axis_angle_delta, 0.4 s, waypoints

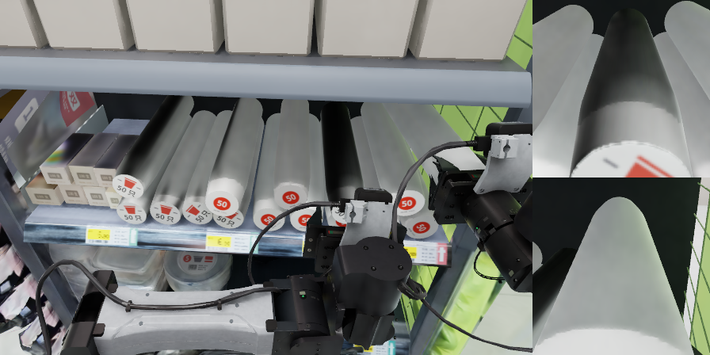R 263 -207 179, 99 14 3, 14 -99 2, 50. L 239 -73 89, 100 2 0, 2 -100 -2, 87. Camera -175 17 469, 79 7 -61, 8 -100 0

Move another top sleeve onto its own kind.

right position: 0.0 0.0 0.0; gripper: 3.0
left position: 4.9 -0.7 -0.1; rotation: -0.11 -0.01 -0.99 2.1; gripper: 8.2
